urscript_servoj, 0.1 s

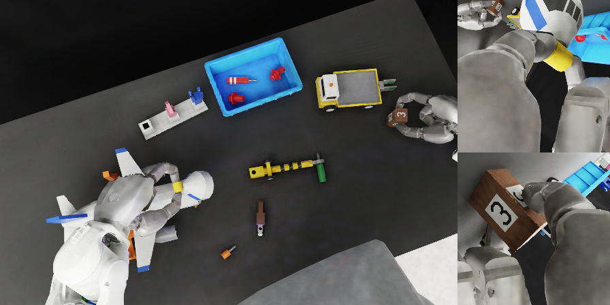R joints 35 -72 14 70 -59 -20 29, 383 -409 30, 26 67 -70, -88 46 11, 28, tips -42 -81 195, -40 -118 196, -19 -80 96, 0 -82 92, 20 -87 81. L joints 8 -45 75 114 -114 27 0, 384 116 184, -4 -64 -77, 100 -6 0, 15, tips -39 89 192, -39 113 195, -17 78 100, 1 80 93, 21 83 84. Camera 256 60 998, 19 -7 -98, -35 -94 0
servoj([0.6027, -1.2572, 0.2459, 1.2180, -1.0272, -0.3528, 0.4994]) # right
rq_move(179) # right
set_thumb([-0.042, -0.081, 0.195]) # right
set_index([-0.040, -0.118, 0.196]) # right
set_middle([-0.019, -0.080, 0.096]) # right
set_ring([0.000, -0.082, 0.092]) # right
set_little([0.020, -0.087, 0.081]) # right
servoj([0.1327, -0.7818, 1.3068, 1.9976, -1.9890, 0.4748, 0.0074]) # left
rq_move(216) # left
set_thumb([-0.039, 0.089, 0.192]) # left
set_index([-0.039, 0.113, 0.195]) # left
set_middle([-0.017, 0.078, 0.100]) # left
set_ring([0.001, 0.080, 0.093]) # left
set_little([0.021, 0.083, 0.084]) # left

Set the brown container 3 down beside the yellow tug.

servoj([0.6027, -1.2568, 0.2459, 1.2165, -1.0272, -0.3527, 0.5020]) # right
rq_move(122) # right
set_thumb([-0.047, -0.072, 0.198]) # right
set_index([-0.042, -0.125, 0.197]) # right
set_little([0.020, -0.088, 0.081]) # right
rq_move(229) # left
set_index([-0.039, 0.112, 0.195]) # left
